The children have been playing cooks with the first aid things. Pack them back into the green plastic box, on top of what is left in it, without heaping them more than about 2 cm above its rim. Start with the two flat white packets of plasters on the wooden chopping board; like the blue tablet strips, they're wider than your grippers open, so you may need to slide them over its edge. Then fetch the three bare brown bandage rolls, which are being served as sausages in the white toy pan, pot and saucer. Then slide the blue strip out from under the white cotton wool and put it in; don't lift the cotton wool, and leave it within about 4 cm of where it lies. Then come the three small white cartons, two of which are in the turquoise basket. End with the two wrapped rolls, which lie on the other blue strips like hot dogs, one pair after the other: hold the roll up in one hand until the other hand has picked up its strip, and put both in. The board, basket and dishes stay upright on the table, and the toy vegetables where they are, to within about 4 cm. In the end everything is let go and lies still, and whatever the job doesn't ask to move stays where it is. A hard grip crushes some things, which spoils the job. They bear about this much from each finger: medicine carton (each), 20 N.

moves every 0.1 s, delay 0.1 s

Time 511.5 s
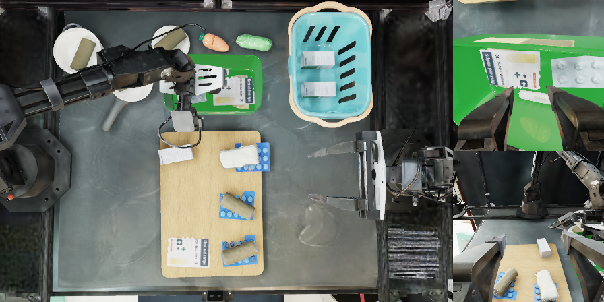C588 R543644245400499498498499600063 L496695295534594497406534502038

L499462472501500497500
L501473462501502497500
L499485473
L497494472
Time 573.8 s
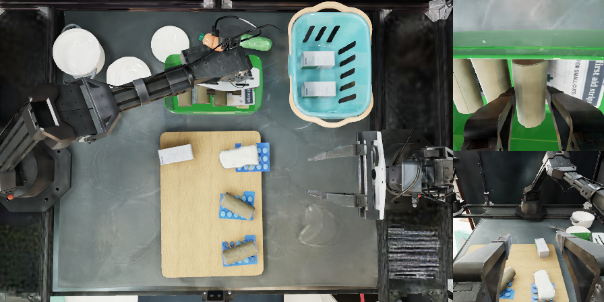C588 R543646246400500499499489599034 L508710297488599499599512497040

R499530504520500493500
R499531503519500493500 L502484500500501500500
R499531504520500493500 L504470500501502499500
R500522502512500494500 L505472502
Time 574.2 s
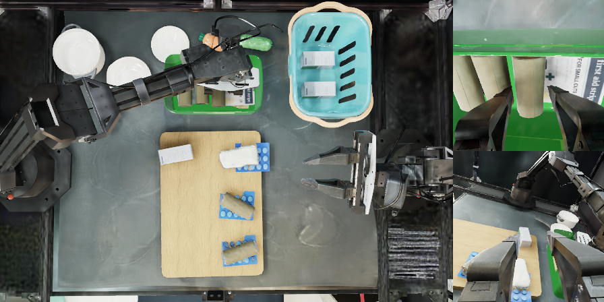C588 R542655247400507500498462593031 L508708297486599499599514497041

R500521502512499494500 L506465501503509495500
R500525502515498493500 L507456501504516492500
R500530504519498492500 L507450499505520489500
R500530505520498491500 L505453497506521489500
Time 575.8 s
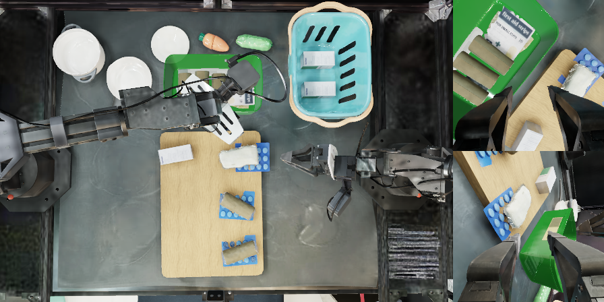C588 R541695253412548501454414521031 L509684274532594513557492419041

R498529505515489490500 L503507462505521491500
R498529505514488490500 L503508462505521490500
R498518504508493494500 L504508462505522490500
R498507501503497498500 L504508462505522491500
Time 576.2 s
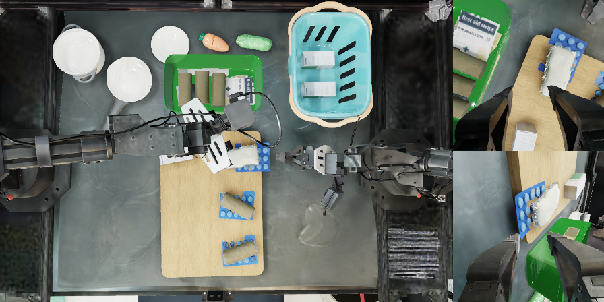C588 R541705255419558500442419499031 L508688262544589509534493406041

L502505474503514494500
L502504476503512494500
R499498500 L502504477503513494500
R499498500 L502505475503514494500
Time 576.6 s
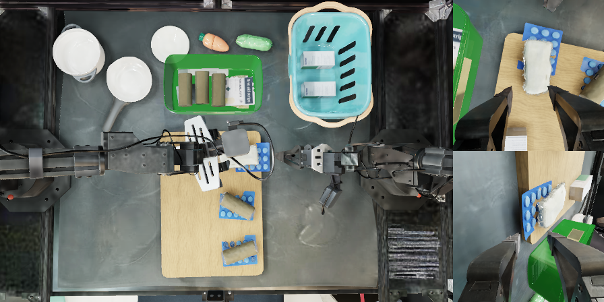C588 R541706255419558499442419498031 L508690253551586505517495402041

R499498500 L502503482502509496500
L502502486501507496500
L502502487501507496500
L501502486501507497500
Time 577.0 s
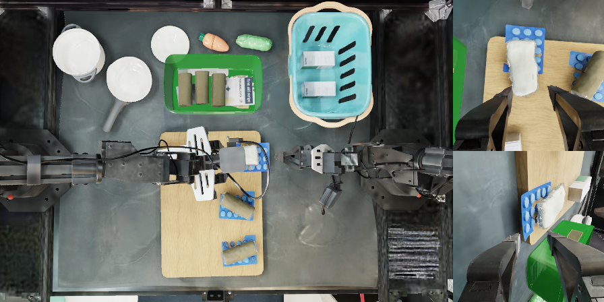C588 R541705255419558499442419498031 L508692248555584502507497400041

L501502487501507497500
L501501488501506497500
L501501489501506497500
L502501488501506497500
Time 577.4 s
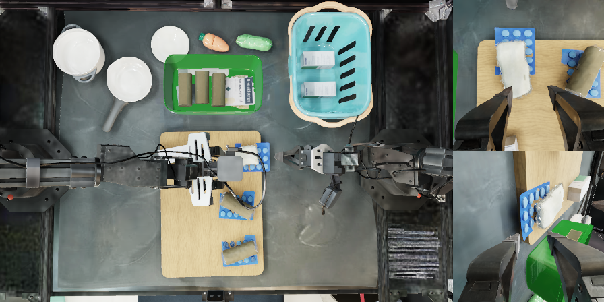C588 R540705255418558499442418499031 L508693245557582499500499400041

L502501489501505498500
L501501492500503498500
L501500495
L501500497
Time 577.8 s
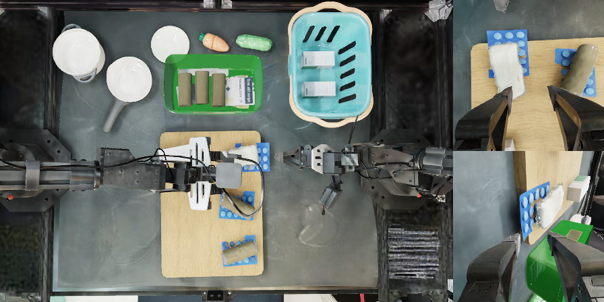C588 R540705255418558499442418499031 L508693243558581498497499400041

L501499498
L501499498
L501499498
hold
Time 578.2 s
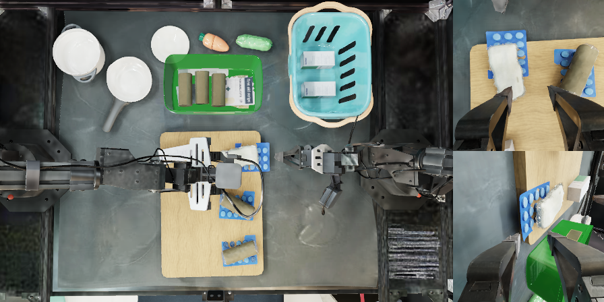C588 R540705255418558499442418499031 L508693243559581497497499400041

hold
hold
hold
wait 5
R497511499 L500512501500500500515
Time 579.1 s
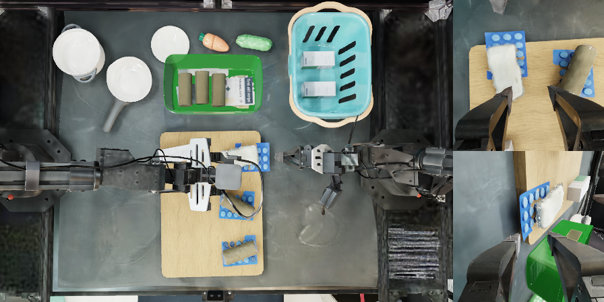C588 R540705255418558499442418499031 L508693243559581497496499400041

R494521499 L501523501500500500515
R490525499 L501533501500500501509
R488522498 L499535501
R490515497 L499528502
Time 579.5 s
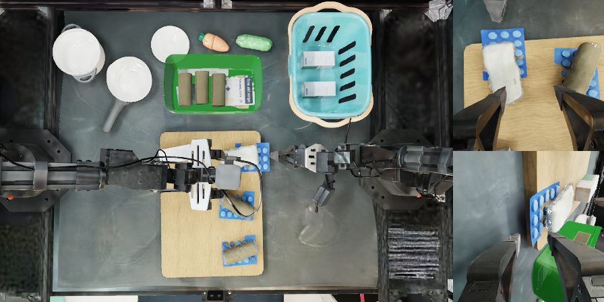C588 R537712256418558500442418500031 L509700242560580497495499400056

R489509497 L498522502
R488504497 L498518502
R488502497 L498515502
R491502496 L499514502
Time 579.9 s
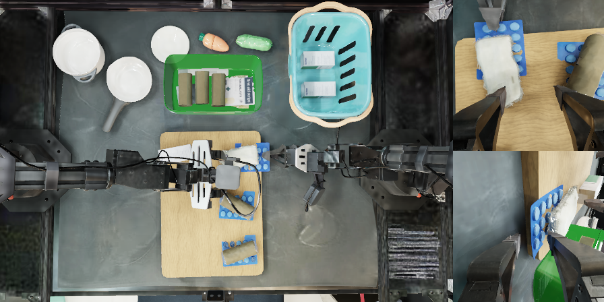C588 R533714256418557500443418500031 L509704242560580497495500400056

R493502497 L498512502
R497502497 L498513502
R499502497 L498515502
R501502496 L498517502
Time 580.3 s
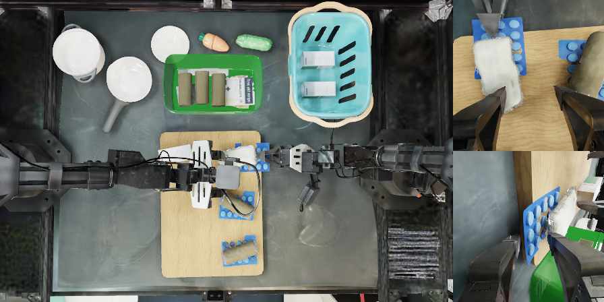C588 R531714256418557500443418500031 L509706242560580497495500400056

R501502497 L498515502
R502502496 L498512502
R502502496 L498510502
R502502497 L497510503
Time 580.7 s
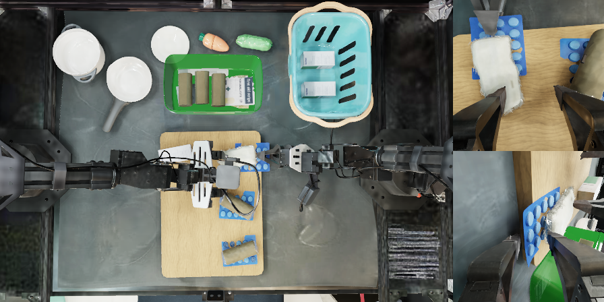C588 R531714256418557500443418500030 L509707242560580497495500400056

R502502497 L497509502
R502502498 L497509502
R502501499 L497508502
R502501499 L497508502
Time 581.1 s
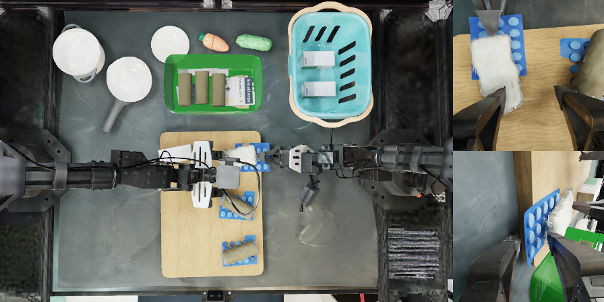C588 R531714255418557499443418499030 L509707242560580497495500400056

L497508502
R501501499500500500470 L497508502
R501501499500500500470 L497508502
R500500500500500500484 L497508502
R501501501500500500485 L497507502
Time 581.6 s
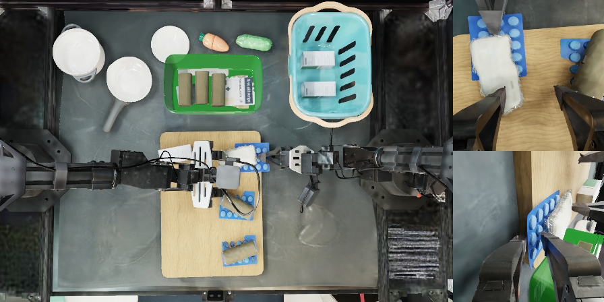C588 R530714255418557499443418499016 L509707242560580497495500400056

R501501501500500500485 L497507502
R501501501500501499485 L497508502
R507497501 L497508502
R512492501 L497507502
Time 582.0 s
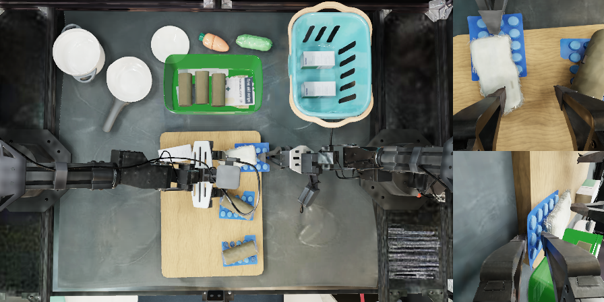C588 R530713255417556499444417499014 L509707242560580497495500400056

R519492501500500499487 L497507502
R524495501499501498489 L496508502
R525497502499501498491 L496508502
R525497502499502498493 L496508502
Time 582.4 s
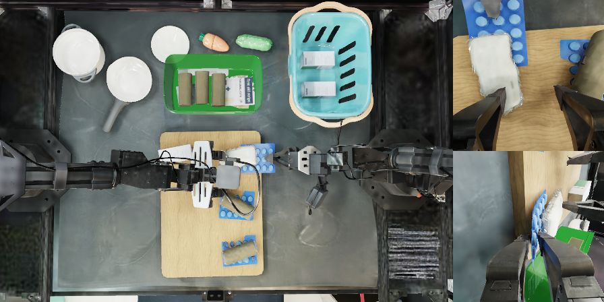C588 R535709254417555498445417498007 L509707242561579497495500400056

R525497503499502498494 L496508502
R525497503500502497494 L496507502
R524495503 L496507502
R523494503500501498496 L496507502
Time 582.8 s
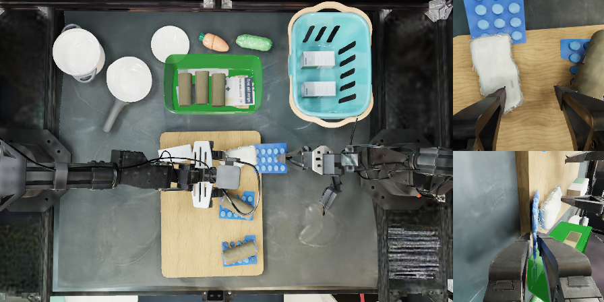C588 R542706254417556498444417498004 L509708242561579497495500400056

R523491503499501502497 L496507502
R522488503500502506497 L496507502
R515477503500502510498 L496507502
R510470502499502512498 L496507502
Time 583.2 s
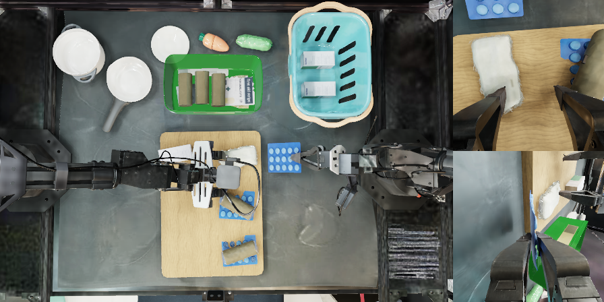C588 R550701254414552498449414497003 L509708242561580497495500400056

R506479504499502508498 L496507502
R504491504500502503498 L496507502
R501499503 L496507502
R500501503 L496507502
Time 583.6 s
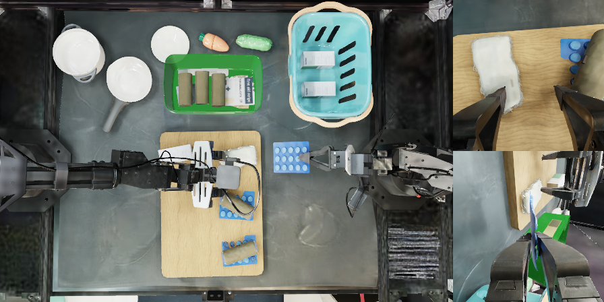C588 R551696254411546499454411497003 L509708242561580497495500400056

R500501502 L497506502
L497506502
L497506502
L497506502
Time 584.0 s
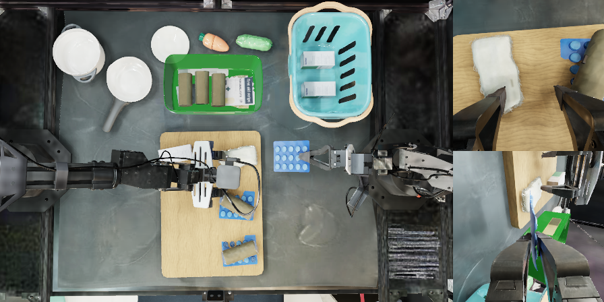C588 R551696255411546500454411498003 L509708242561580497495500400056

L497506502
L497506502
L497506502
R493490501506499502498 L499501502
R486480502513498503498 L501497502
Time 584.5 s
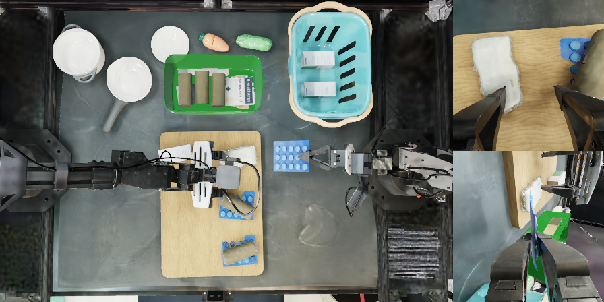C588 R551696255411546501454411497003 L509708242560580497495500400056

R475467502516497504498 L499487503500498504500
R467458504516499504498 L498477505500498504500
R465459510511502501498 L487473508500496506500
R466464512504504499498 L479471510499495507500
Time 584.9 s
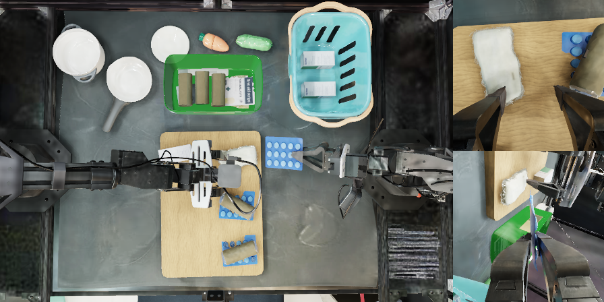C588 R542685256410543507456413476003 L506706243553585498497499400056

R468468515502505498498 L475472512499495507500
R468474521501506496498 L471476512499495508500
R468478526498507495498 L466479512499494509500
R470480529498507494498 L467480512499494509500
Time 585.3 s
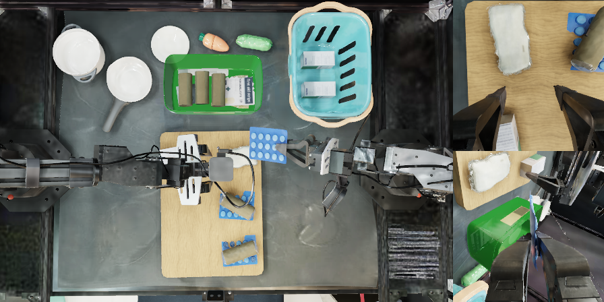C588 R532678262414549513449417478003 L496699246542591500503498400056

R471484531497506494498 L467481512499494510500
R472487534496505494498 L466481512499494510500
R473488534495504494498 L466482512499495509500
R473488534492504496498 L469483511499495508500
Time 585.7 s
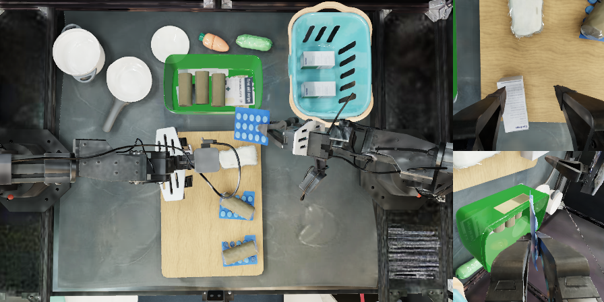C588 R524676273421559517439423482003 L484694250530595501510498400056

R472489534490504497498 L471484510500495508500
R473488533491503498498 L473486509500496508500
R473489533492501498498 L484490506500497504500
R472490534493500498498 L493494504
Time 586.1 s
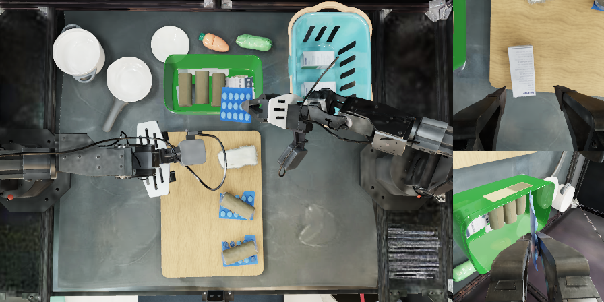C588 R515677284426566513433426492003 L476690252520598501514498401056

R473491533493499499498 L499495502
R473497530492497498498 L500496502
R472503528491496496498 L501495502
R474504526492496496498 L501496502
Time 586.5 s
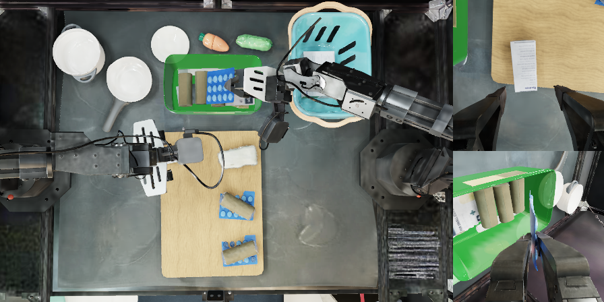C588 R506680295430571504428430498003 L475690252520598501515498401056

R475510517496497498498 L501496501
R478513509499499500498 L501497501
R482510503
R481504500
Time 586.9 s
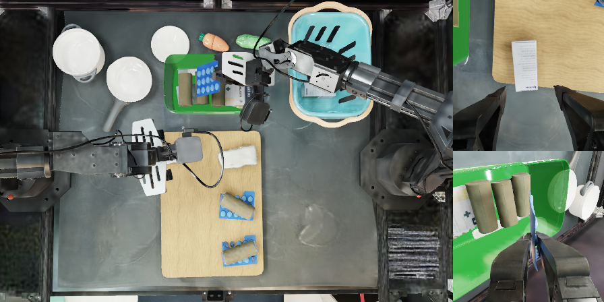C588 R500689300434575499425434501003 L475689252521598501515498401056

R480499499501499503498
R482497499502498502498
R484495499502499503498
R489492499502499503498
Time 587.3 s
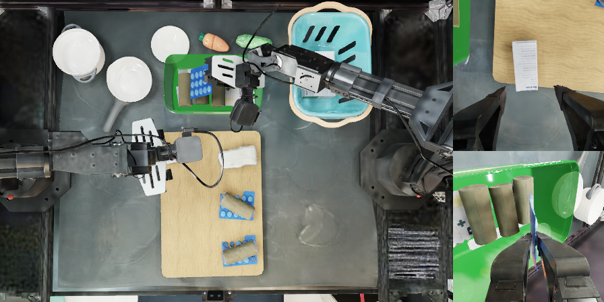C588 R496694299434575499425434500003 L475689252521598501515498401056

R492491499501499503498
R495491500501499503498
R495491500501499504498
R497493500501500503498
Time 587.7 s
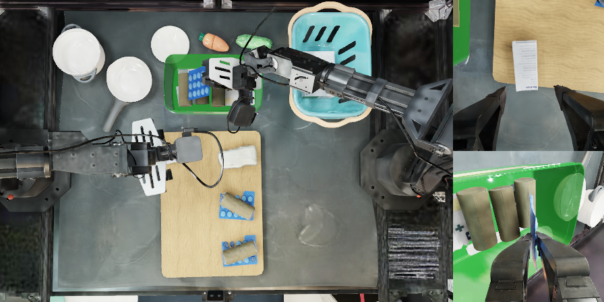C588 R495696299434575499425434499003 L475689252521598501515498401056

R499495500
R500494500
R499492499
R499490499
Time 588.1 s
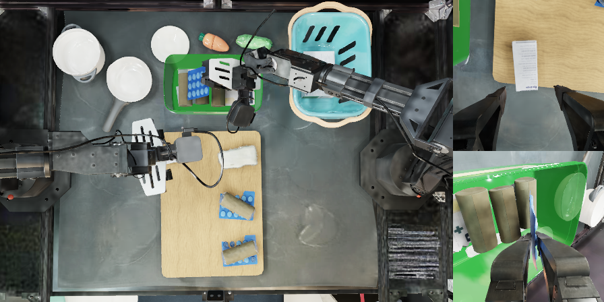C588 R495697299433575499425433500003 L475689252521598501515498401056

R499489499
R499489499
R499489499
R499490499
R499490500
R499491500
R499494500
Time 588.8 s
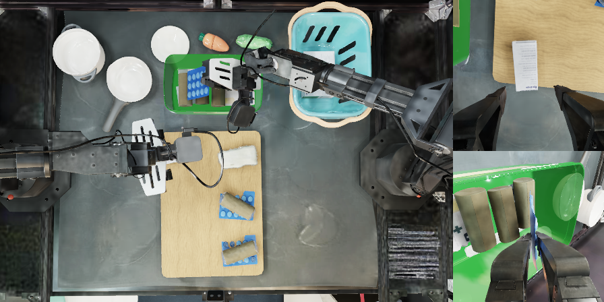C588 R495696299433574499426433499003 L475689252521598501515498401056

R499497501
R499498501
hold
hold
R500505500500500493530
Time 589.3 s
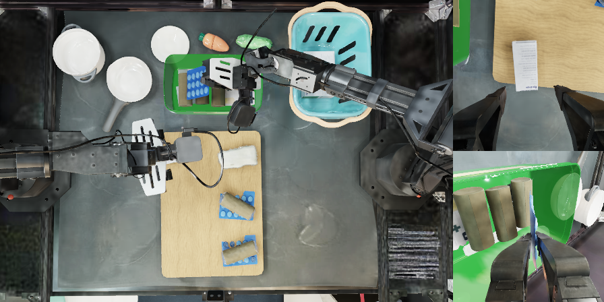C588 R495695299433574499426433499003 L475689252521598501515498401056

R500512500500500486530
R502520499501498481521
R505529499501497479500
R511522500501498485500 L503513503
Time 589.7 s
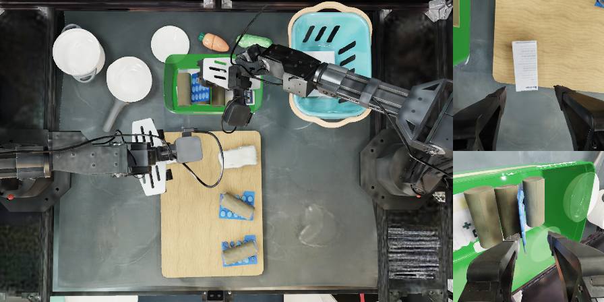C588 R497700299448585499415448501031 L475689252521598501515498401056

R517513501501498490500 L506525505
R518493500500500495500 L506535505
R519477500499502497500 L503541504
R513477502 L499532502500501503500
